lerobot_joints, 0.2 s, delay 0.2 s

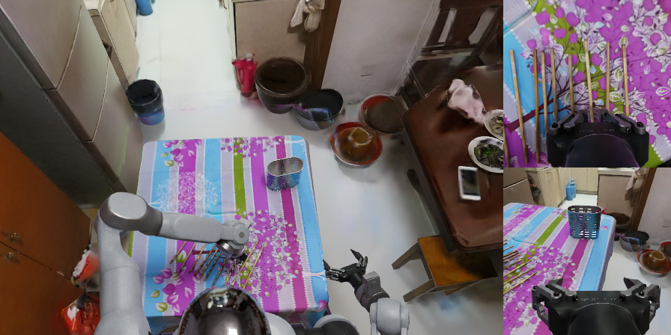R joints -122 72 70 134 19 -31 -37, 294 -346 206, 77 20 -60, 26 -97 1, 102. L joints -17 -74 95 -97 -149 28 -50, 341 2 39, 0 0 -100, -54 -84 0, 18. Camera -29 -36 1408, 49 -3 -87, -7 -100 0
{"right_j1.pos": -121.5, "right_j2.pos": 72.2, "right_j3.pos": 70.0, "right_j4.pos": 133.9, "right_j5.pos": 19.1, "right_j6.pos": -31.2, "right_j7.pos": -36.6, "right_grip.pos": 100, "left_j1.pos": -16.8, "left_j2.pos": -74.4, "left_j3.pos": 94.9, "left_j4.pos": -96.6, "left_j5.pos": -148.6, "left_j6.pos": 27.9, "left_j7.pos": -50.0, "left_grip.pos": 18}

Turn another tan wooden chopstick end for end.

{"right_j1.pos": -121.5, "right_j2.pos": 72.2, "right_j3.pos": 70.0, "right_j4.pos": 133.9, "right_j5.pos": 19.1, "right_j6.pos": -31.2, "right_j7.pos": -36.6, "right_grip.pos": 100, "left_j1.pos": -13.3, "left_j2.pos": -77.5, "left_j3.pos": 92.8, "left_j4.pos": -94.5, "left_j5.pos": -148.9, "left_j6.pos": 27.2, "left_j7.pos": -52.5, "left_grip.pos": 21}
